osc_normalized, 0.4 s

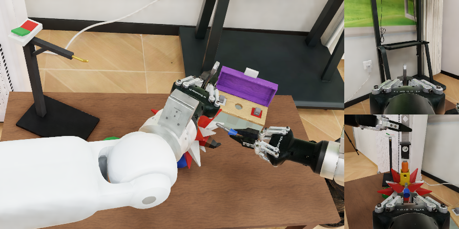R 427 -108 484, 56 76 -34, 81 -58 2, 15. L 483 -33 619, 81 -56 -19, -57 -82 -5, 7. Camera 3 199 1130, 58 -21 -79, -13 -98 16

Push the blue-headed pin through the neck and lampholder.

[0.000, 0.000, 0.000, 0.000, 0.000, 0.000, 1.00, 0.005, 0.002, -0.081, 0.000, 0.000, 0.000, 1.00]
